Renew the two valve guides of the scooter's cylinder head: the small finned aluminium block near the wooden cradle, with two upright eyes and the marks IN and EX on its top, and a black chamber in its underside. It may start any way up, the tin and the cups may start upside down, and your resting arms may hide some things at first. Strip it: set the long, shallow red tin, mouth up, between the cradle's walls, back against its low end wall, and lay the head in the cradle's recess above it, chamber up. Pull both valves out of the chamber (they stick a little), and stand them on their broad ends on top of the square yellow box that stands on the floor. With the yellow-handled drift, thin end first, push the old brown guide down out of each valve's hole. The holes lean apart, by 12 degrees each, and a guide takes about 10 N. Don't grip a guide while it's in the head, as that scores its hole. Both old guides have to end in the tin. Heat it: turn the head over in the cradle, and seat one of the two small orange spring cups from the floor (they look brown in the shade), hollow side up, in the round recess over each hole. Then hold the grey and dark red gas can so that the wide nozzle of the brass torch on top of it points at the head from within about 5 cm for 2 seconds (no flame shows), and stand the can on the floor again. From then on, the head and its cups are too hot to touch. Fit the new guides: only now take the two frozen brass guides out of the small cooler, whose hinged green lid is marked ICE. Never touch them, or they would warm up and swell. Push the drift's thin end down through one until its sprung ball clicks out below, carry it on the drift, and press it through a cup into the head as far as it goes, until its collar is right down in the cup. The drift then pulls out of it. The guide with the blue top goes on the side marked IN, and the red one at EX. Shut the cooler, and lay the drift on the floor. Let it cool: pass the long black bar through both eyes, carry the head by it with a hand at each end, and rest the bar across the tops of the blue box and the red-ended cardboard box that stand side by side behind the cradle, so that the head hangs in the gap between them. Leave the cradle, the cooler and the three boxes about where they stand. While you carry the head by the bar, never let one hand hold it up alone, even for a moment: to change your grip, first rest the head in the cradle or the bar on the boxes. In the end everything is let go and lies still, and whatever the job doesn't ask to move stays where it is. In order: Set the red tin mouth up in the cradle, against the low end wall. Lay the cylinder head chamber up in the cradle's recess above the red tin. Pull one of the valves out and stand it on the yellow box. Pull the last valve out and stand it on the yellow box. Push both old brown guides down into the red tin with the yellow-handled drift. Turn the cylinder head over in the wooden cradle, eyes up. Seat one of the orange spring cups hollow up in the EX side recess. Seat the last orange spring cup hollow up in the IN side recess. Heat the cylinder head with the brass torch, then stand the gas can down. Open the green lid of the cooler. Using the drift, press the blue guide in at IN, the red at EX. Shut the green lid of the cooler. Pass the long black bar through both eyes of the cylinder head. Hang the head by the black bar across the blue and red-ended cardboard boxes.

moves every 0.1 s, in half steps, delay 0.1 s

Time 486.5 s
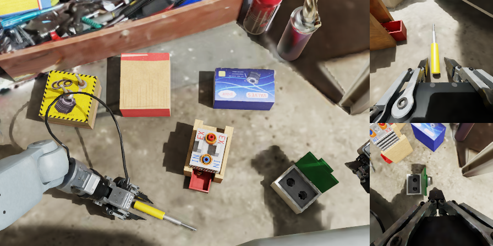C575 R590758295471590532575500567000e639657191 L479795271568569473462501407041e406668247

R504502499
R501504494
hold
hold
hold
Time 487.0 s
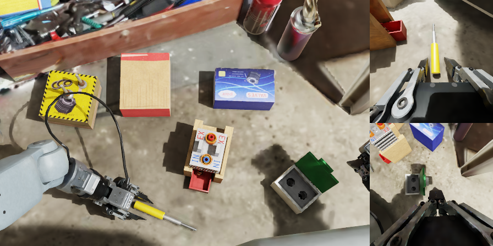C575 R591758295472591532574500567000e640656192 L479795271568569473462501407041e405667247

hold
R494518499 L490472503
R486534498 L481444507
R486536500 L486434516
R484534500500502500500 L475454509500492498500
R486536502e500514516 L452472495500482500500
R482534499e503510519 L439484487499478504500
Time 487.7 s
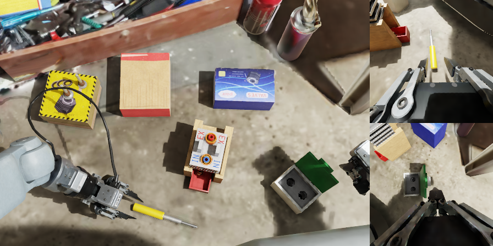C575 R588765295472591531575500566000e639659194 L471786271567570475466499406041e399660243

R489516494 L444490484497476504495
R487500492 L445490486498476502495e475478448
R487494492 L436496483497474504500e477478446
R480492485 L436496483499474504500
R475488478e508486497 L438496483499474504500
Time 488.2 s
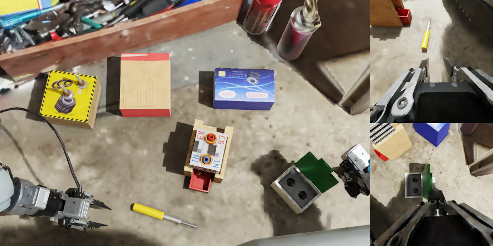C575 R585768293472591532575500566000e639660195 L454785266568573488488496401037e392653231

R469486475e510482499 L438494483500474502500
R469490473 L438494483500474502500
R468494471 L432498482497474504500
R466496471 L432498484497474506500
R466500471e503494496 L432498484499474506500
